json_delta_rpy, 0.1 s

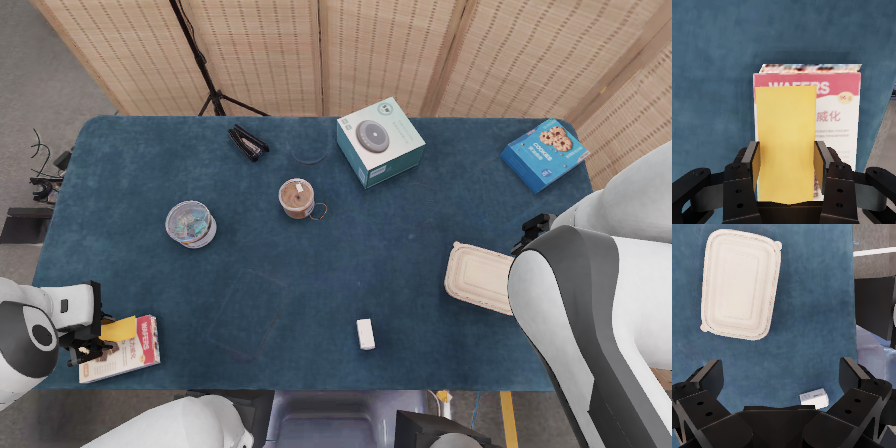R 320 -246 303, -4 1 -100, -100 -2 4, 85. L 159 478 88, -3 -8 -100, -91 -40 6, 39. Camera 163 17 844, 36 5 -93, 14 -99 0

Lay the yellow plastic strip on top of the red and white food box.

{"left": {"position": {"x": -3.4, "y": 1.4, "z": -4.2}, "grip": 0.00}}
